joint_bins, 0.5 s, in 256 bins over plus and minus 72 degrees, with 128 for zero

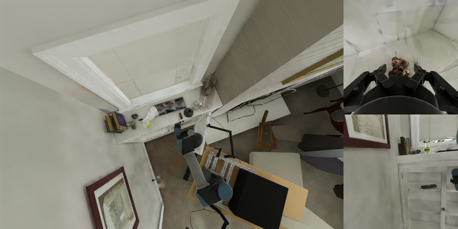R joints -226 11 65 -212 -111 19, 552 -511 -371, 21 -73 -65, -96 -27 0, 85. Camera 513 -188 1393, 7 -17 -98, -92 -38 0

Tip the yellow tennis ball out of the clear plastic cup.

131 117 160 105 124 130 254
